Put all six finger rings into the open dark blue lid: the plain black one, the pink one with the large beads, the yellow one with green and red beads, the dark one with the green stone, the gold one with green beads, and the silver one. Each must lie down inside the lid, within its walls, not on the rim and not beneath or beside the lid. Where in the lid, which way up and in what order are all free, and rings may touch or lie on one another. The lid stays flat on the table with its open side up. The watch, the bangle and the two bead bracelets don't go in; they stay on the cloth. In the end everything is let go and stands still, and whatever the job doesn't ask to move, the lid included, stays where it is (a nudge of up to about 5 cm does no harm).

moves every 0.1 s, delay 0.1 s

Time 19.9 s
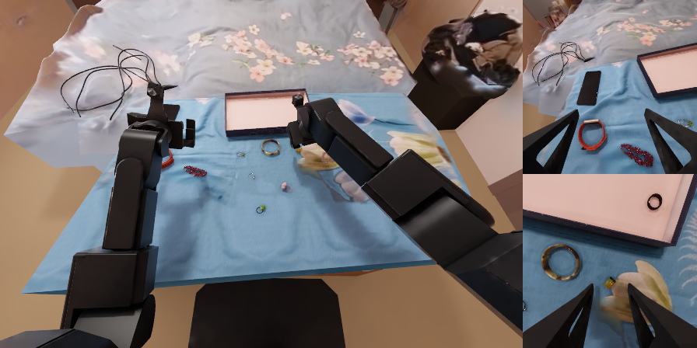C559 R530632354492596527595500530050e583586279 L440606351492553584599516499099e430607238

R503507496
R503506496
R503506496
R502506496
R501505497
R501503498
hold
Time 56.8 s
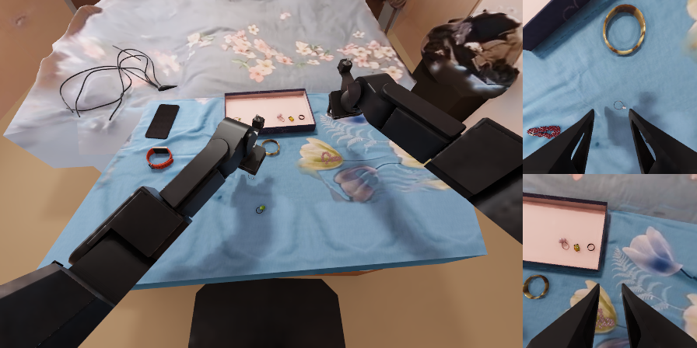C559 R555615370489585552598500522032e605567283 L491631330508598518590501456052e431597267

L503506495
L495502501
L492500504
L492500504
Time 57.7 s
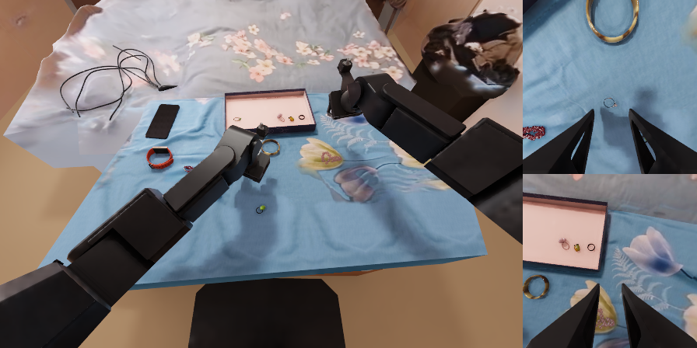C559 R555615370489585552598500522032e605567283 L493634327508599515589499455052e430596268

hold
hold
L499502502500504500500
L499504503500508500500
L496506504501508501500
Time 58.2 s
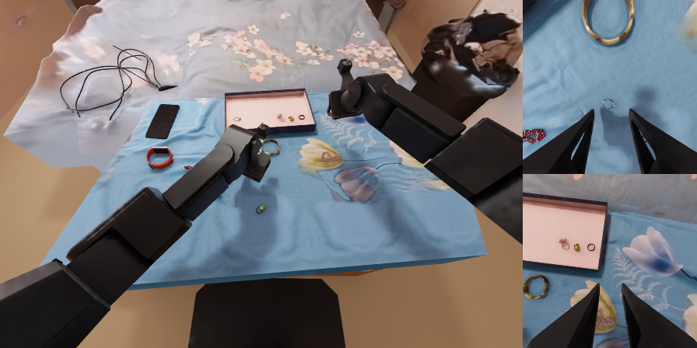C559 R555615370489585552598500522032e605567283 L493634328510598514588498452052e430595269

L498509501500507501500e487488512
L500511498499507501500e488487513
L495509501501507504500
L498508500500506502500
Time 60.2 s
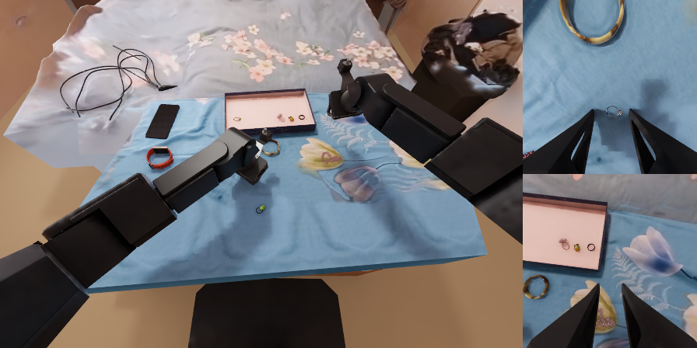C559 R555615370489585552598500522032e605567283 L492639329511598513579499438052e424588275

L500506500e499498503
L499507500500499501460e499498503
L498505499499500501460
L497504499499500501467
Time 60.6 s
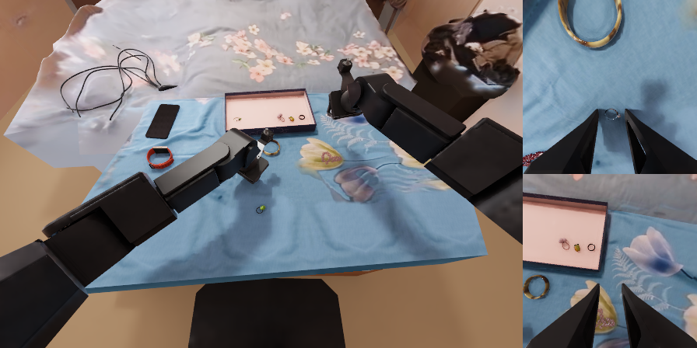C559 R555615370489585552598500522032e605567283 L493639329512598515578500438030e424588276

L497504499499500501487
L497504500499499501487
L497504499499499501487
L497504499
L497504500
L497504500
L498504500
L500500500500500500490
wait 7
L500492501500500500507
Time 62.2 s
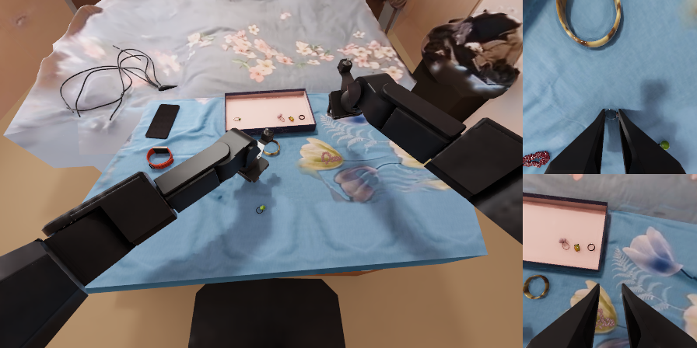C559 R555615370489585552598500522032e605567283 L493639329512598514578500438020e424588276

L500484502
L501465513504499497500
L501447527507498495500e490476522
L500450552510497494500e494468531
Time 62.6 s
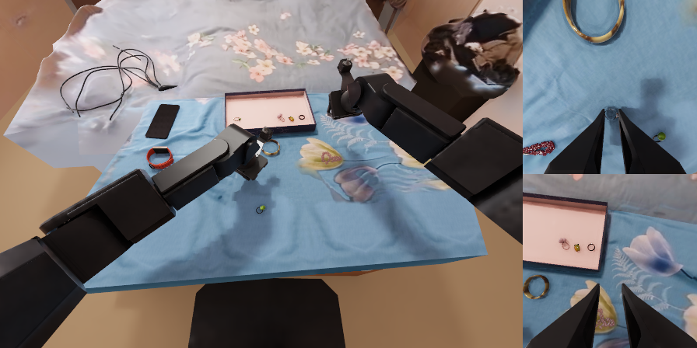C559 R555615370489585552598500522032e605567283 L492634329511599512580498440020e423585278

L494465570512497496500
L492489570507495496500
L492500572506493496500
L493503571506492495500
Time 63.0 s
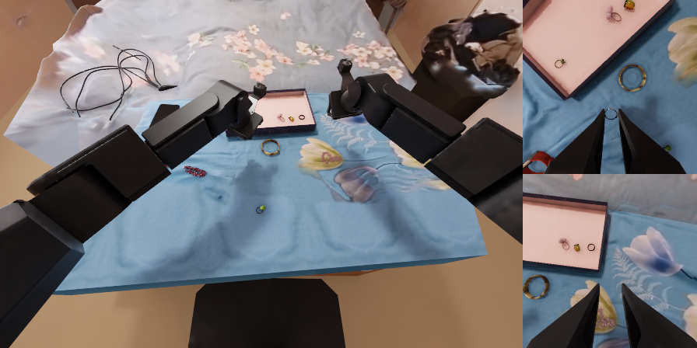C559 R555615370489585552598500522032e605567283 L491622355517595527582502442020e424574290

L493500571506492495500
L492510559506492495500
L494524545505493495500
L495533522504494496500
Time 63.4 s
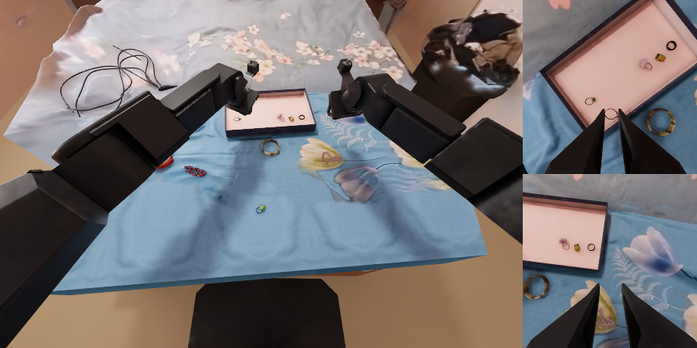C559 R555615370489585552598500522032e605567283 L489623381522589540586502449020e434567298

L496537507502494497500
L500526500502496497514
L504519498501497498513
L508507499501500498509
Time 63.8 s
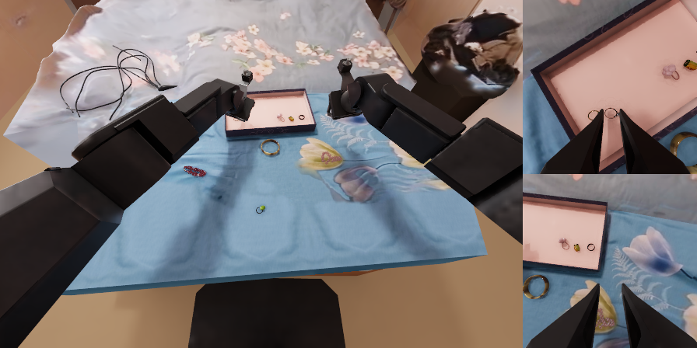C559 R555615370489585552598500522032e605567283 L487633386522586545589501455024e439567300

L508502499
L507499500
L507500500
L507499500
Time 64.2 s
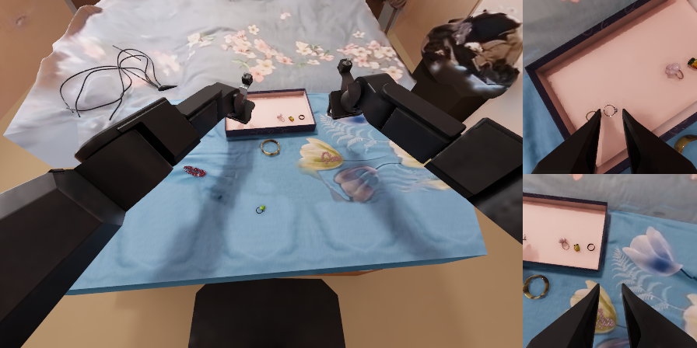C559 R555615370489585552598500522032e605567283 L487635386522586546589501455032e440568299

L507499500
L507500500
L505500500
L502501500
hold
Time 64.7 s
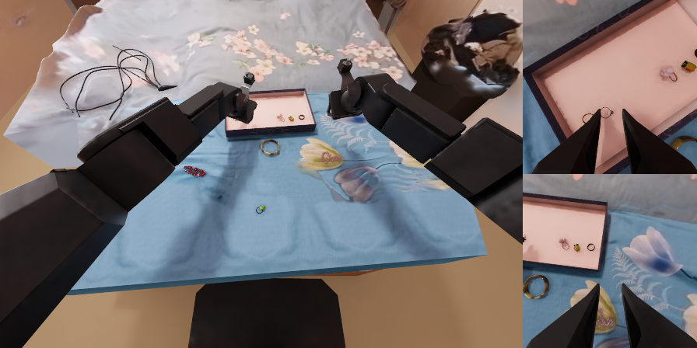C559 R555615370489585552598500522032e605567283 L489634386524586546589500455032e441568299

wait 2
L500493498
L500485497
L505469482500503500521
L505458468499505501521
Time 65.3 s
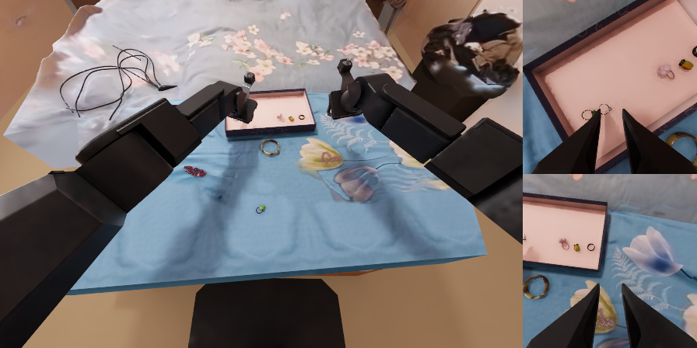C559 R555615370489585552598500522032e605567283 L488632383522588543590500456036e438569298

L511467449500508500512
L518479437500509500500
L521490427498511501500
L519493426498512502500
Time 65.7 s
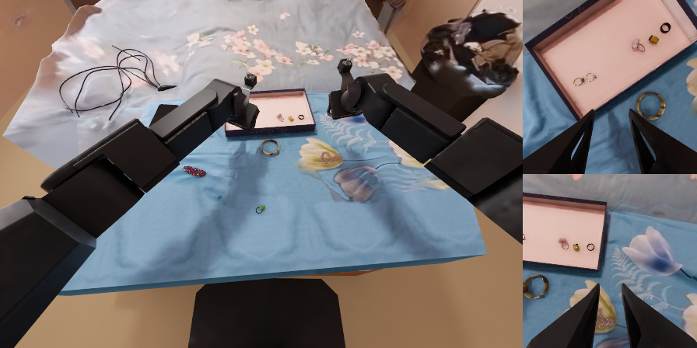C559 R555615370489585552598500522032e605567283 L489624363521591537587500451052e426576289

L516493427498512503500e481519472
L515495425497512503500e484517474
L517497423495511501500
L515496424496511502500
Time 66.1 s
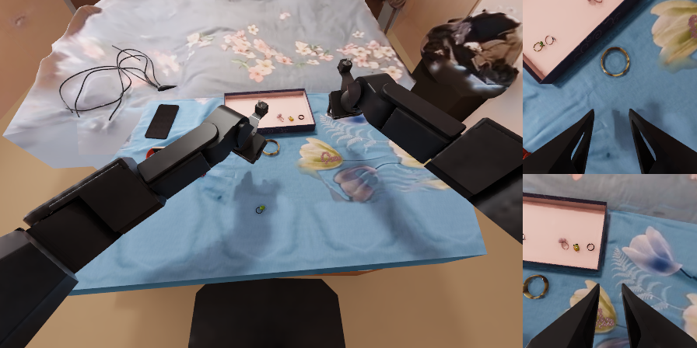C559 R555615370489585552598500522032e605567283 L494623335520594528581501441052e419583278

L513503430496511503500
L512512433495511502500e492504490
L507520450496509502500e493499496
L503524463496509503500
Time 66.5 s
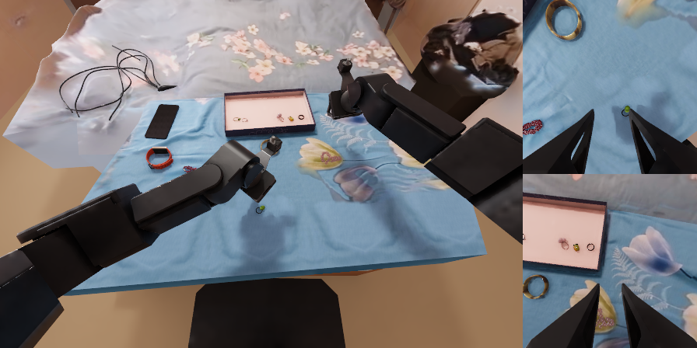C559 R555615370489585552598500522032e605567283 L498627311518596521573500432052e417587272

L501520478496506503500
L500517484497504502500
L499510492e498495507
L498507494e498494507
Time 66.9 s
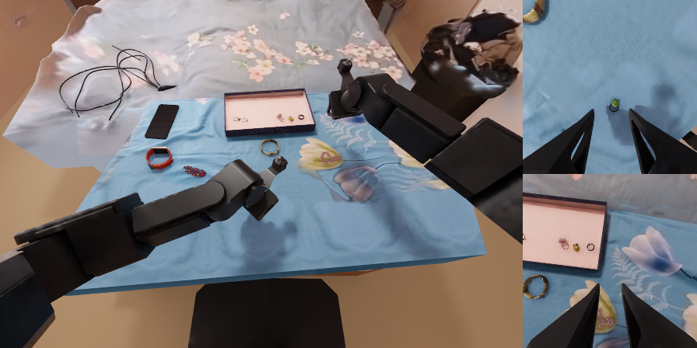C559 R555615370489585552598500522032e605567283 L499632303519597516569499428052e416587272

L495505496499502503500
L494500503
L494500503
L494501502
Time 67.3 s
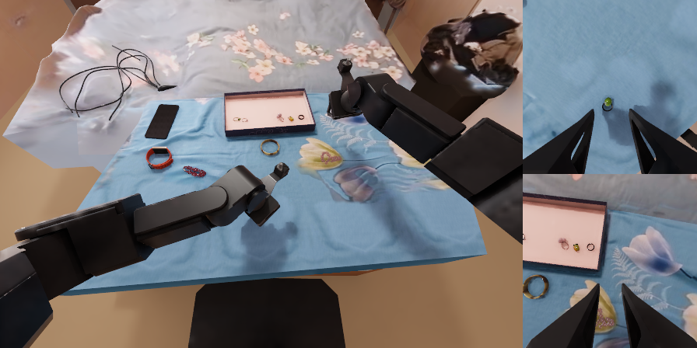C559 R555615370489585552598500522032e605567283 L500634301518597514568498427052e416587272

L496501501
hold
hold
hold
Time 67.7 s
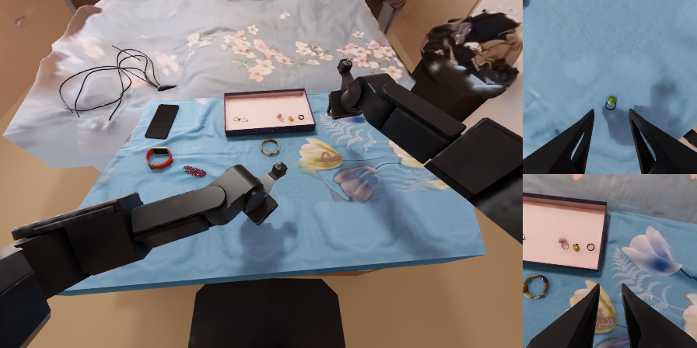C559 R555615370489585552598500522032e605567283 L499634301517597515568499427052e416586273

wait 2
L501504501500501500500
L501507501500503500500
L499509502
L498511501499501501500e499493509
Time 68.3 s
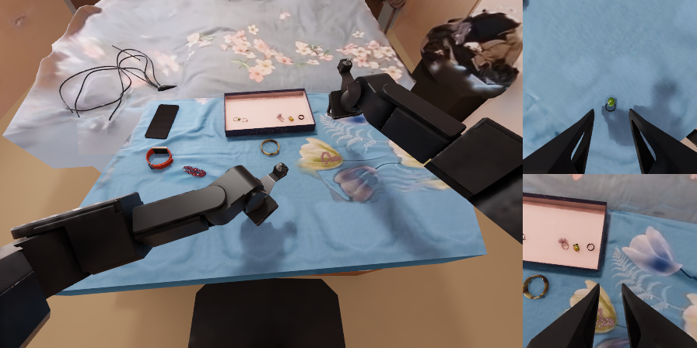C559 R555615370489585552598500522032e605567283 L499635301518597515566500425052e416586273

L498511501499502501500e499492510
L497510502500503502500
L498508501
L499507498
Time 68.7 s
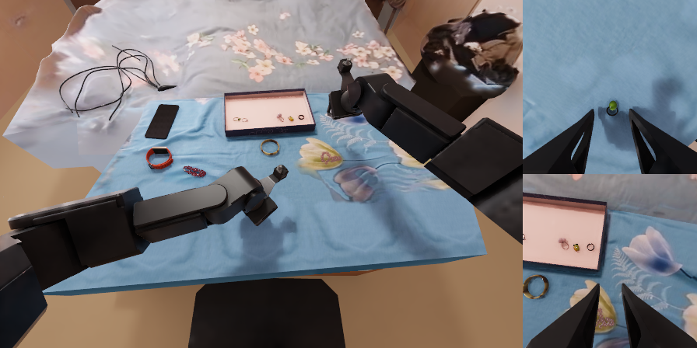C559 R555615370489585552598500522032e605567283 L499637302518597515564500423052e415583276

L499504499
L499504498e499498503
L499504499
L498502501
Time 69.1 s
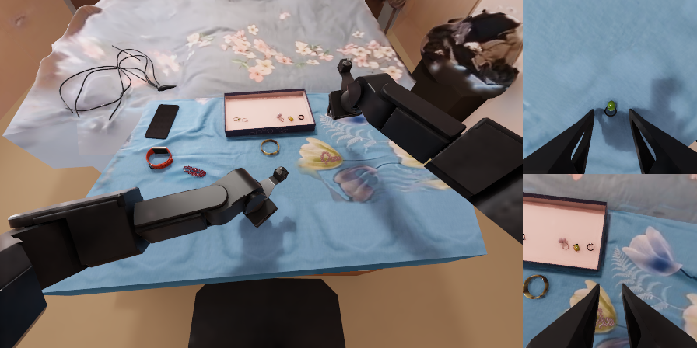C559 R555615370489585552598500522032e605567283 L499638301518598513564499423052e415583276

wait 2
L500502501
L500504501
L500505500
L500506499
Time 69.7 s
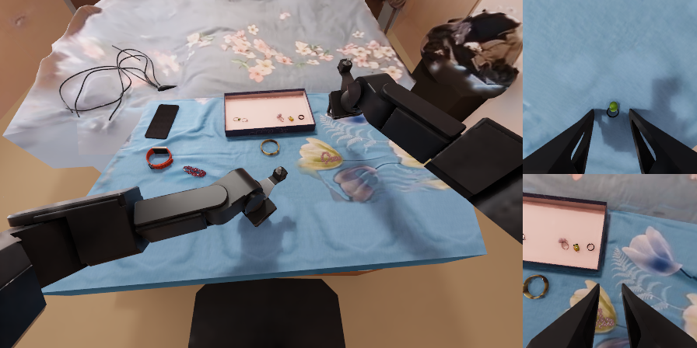C559 R555615370489585552598500522032e605567283 L498639302517598514564500423052e415583276

L501506498500500500460
L501505498500500500460
L501504497499500500467
L501504497499500500487
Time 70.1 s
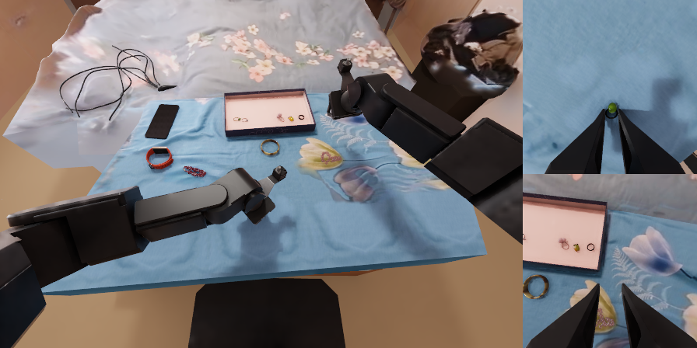C559 R555615370489585552598500522032e605567283 L498639303518597515564500423018e415583276

L501504498499500500490
L501504498499500500491
L501503498499500500490
L501503499
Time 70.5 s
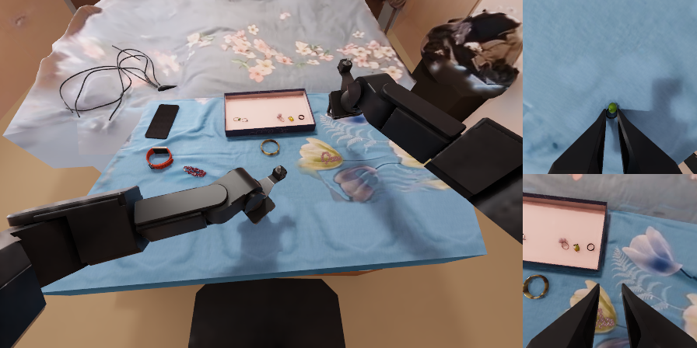C559 R555615370489585552598500522032e605567283 L498639303518597515564500423017e415583276

L501503499
L500503499
L500502499
L500500500
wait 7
L500493501500500500505
L500485502
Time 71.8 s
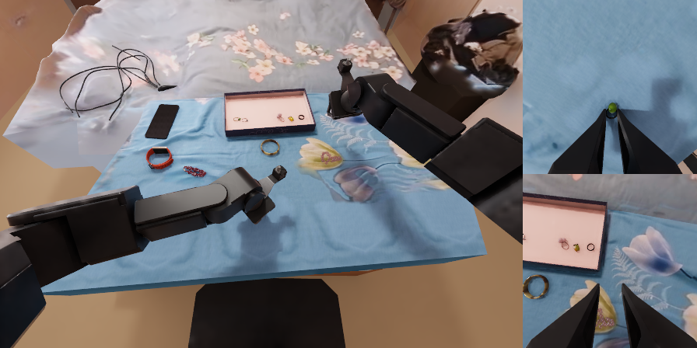C559 R555615370489585552598500522032e605567283 L498639303517598514564500423017e415582277

L502465512502499498500
L504448522504497496500
L504449551508495494500e496472526
L502465566508495493500e500471528
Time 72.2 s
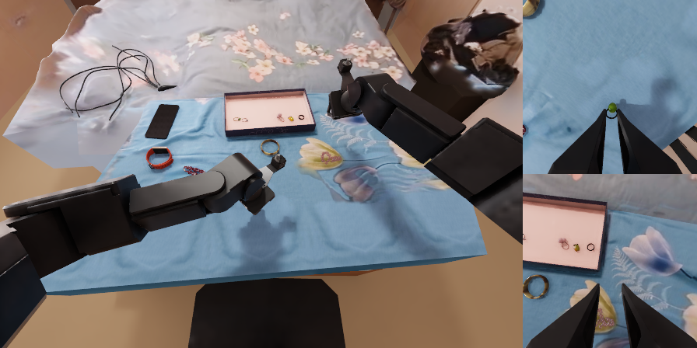C559 R555615370489585552598500522032e605567283 L498629307517598513567498426017e415579280

L494483576508493497500
L493495577506491497500
L497498576506490497500
L498496577507490496500
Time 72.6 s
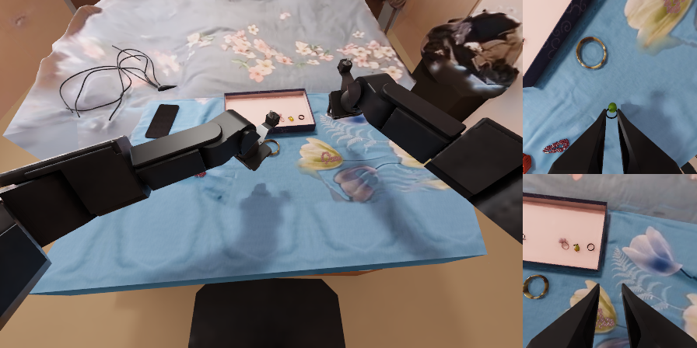C559 R555615370489585552598500522032e605567283 L497623334521595523573500431017e417570289

L497496577506490496500
L494497577505489497500
L495498575505489496500
L495499572505490496500e538489520
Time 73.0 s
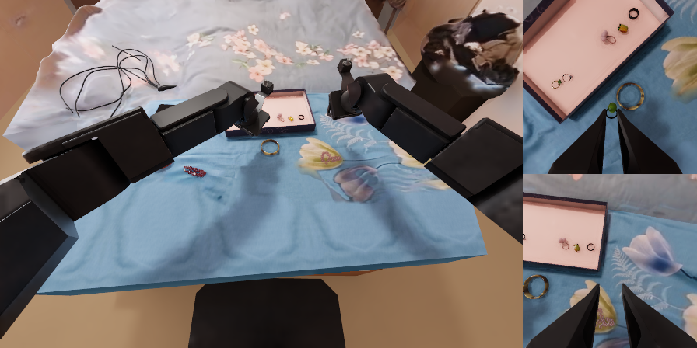C559 R555615370489585552598500522032e605567283 L497623363524592533580501440017e427566297

L493513557505490497500e538495515
L493525545504489497500
L494532523502491498500
L495531511501491498500
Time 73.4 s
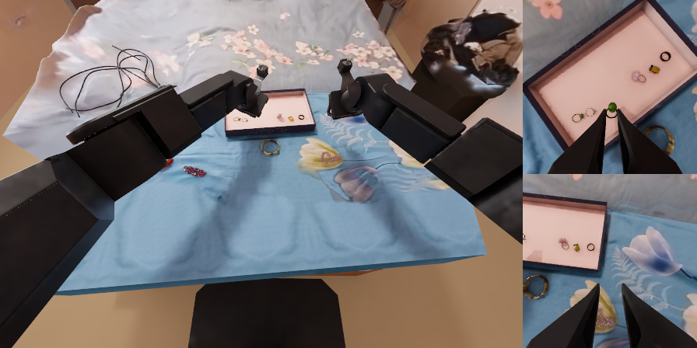C559 R555615370489585552598500522032e605567283 L497628384524587542586501449017e441562303

L499521504502495498514
L501514501501497499514
L504508499500499499510
L505503499
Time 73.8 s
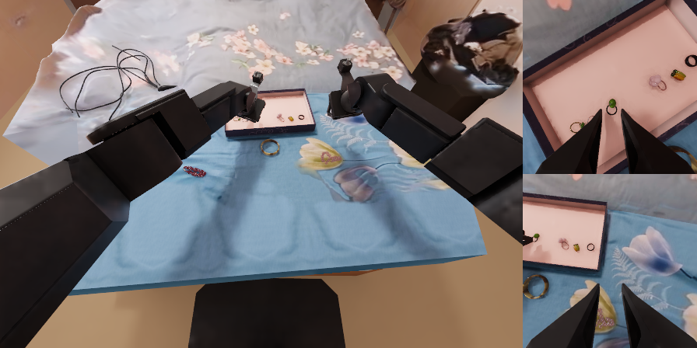C559 R555615370489585552598500522032e605567283 L495635387522586546590501456029e446563303

L507499500
L507499500
L507498500
L507498500
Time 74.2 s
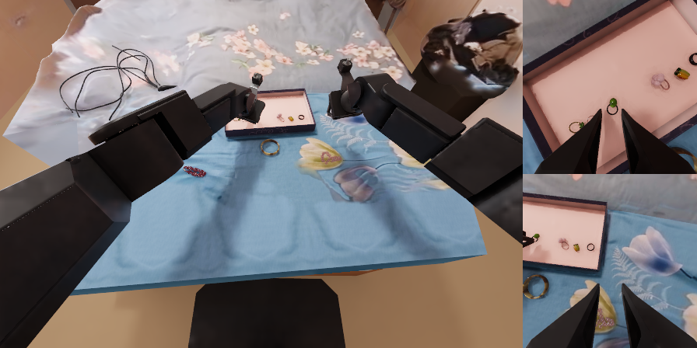C559 R555615370489585552598500522032e605567283 L494635387522586546590500456029e447563303

L506499499
L505500499
L503501499
L502500499
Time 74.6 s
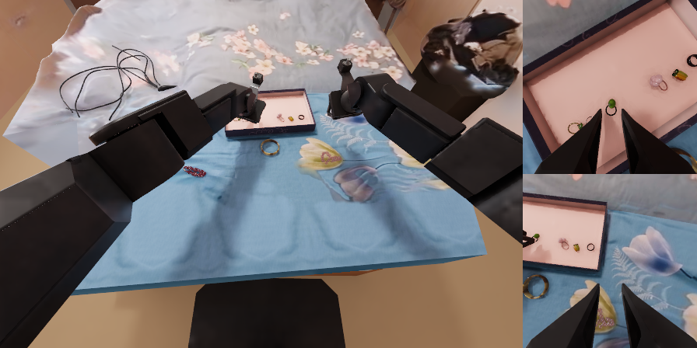C559 R555615370489585552598500522032e605567283 L495635387522586546590500456029e447564303

L502500500
L502500500
hold
L501493500
L501485499
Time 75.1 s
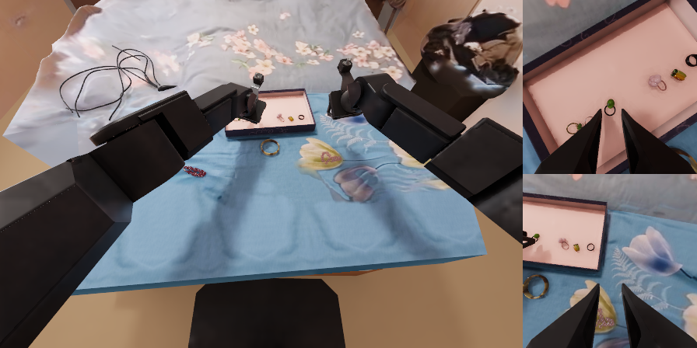C559 R555615370489585552598500522032e605567283 L496635386522586546590500456029e446564303

L501467494
L495454491
L498452480503502498500
L505456470503502498500
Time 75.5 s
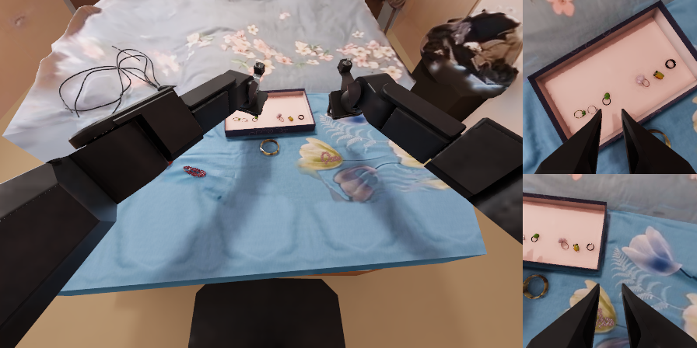C559 R555615370489585552598500522032e605567283 L496623383521587545590500457029e439564301

L508473469502503498500
L507485478502504499500
L500494490
L495499498e496505496
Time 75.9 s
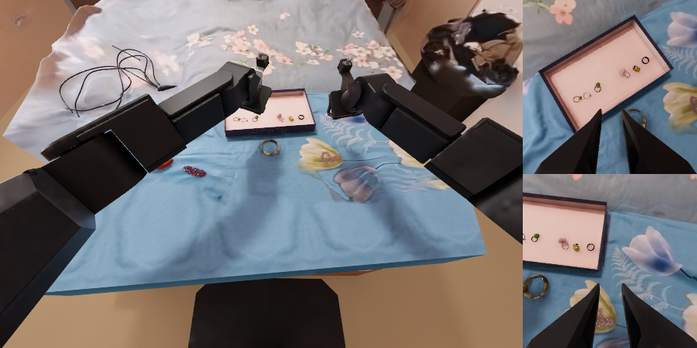C559 R555615370489585552598500522032e605567283 L499613373524585546589499455029e431566298

L493502500e497505497
L495503499
L497502500
L497502500
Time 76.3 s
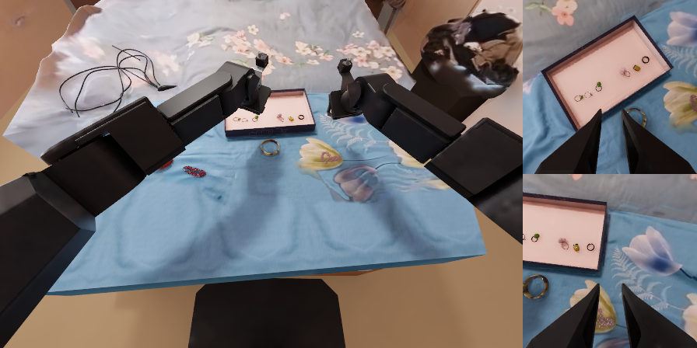C559 R555615370489585552598500522032e605567283 L498612373523585547589500455029e430567297

L497502500
L497501500
L497501500
L498501500
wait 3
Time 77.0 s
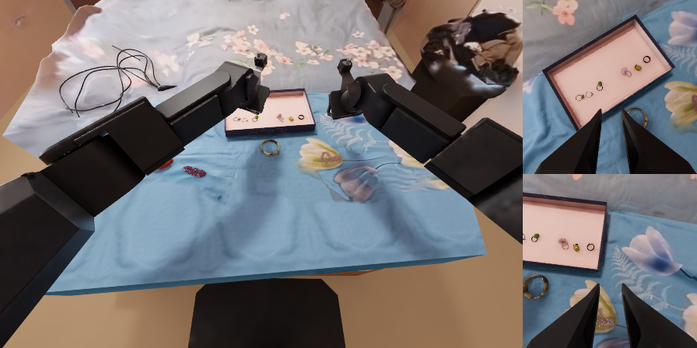C559 R555615370489585552598500522032e605567283 L497612373523585547589500455029e430567297

hold
hold
hold
hold
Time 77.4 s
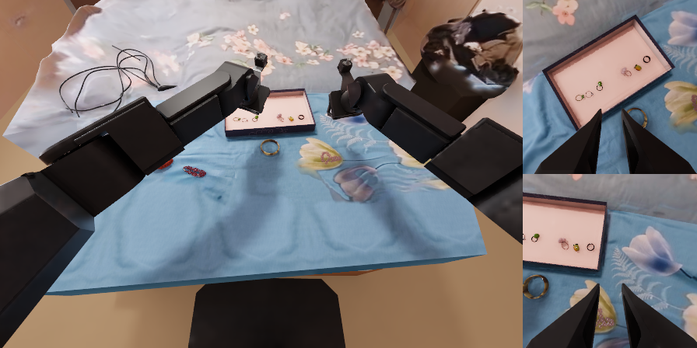C559 R555615370489585552598500522032e605567283 L497612373523585547589500455029e430567297

hold
hold
hold
hold
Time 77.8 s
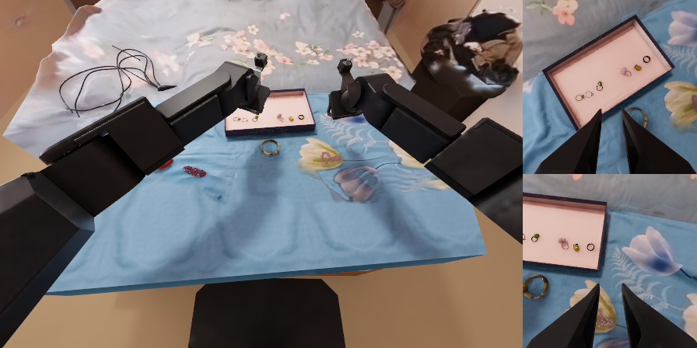C559 R555615370489585552598500522032e605567283 L497612373523585547589500455029e430567297

hold
hold
hold
hold
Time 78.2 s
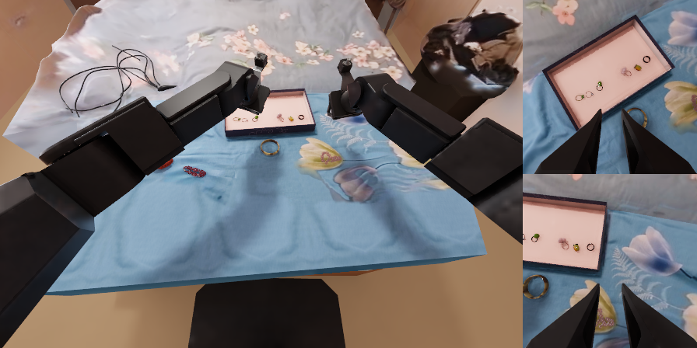C559 R555615370489585552598500522032e605567283 L497612373523585546589500455029e430567297

done
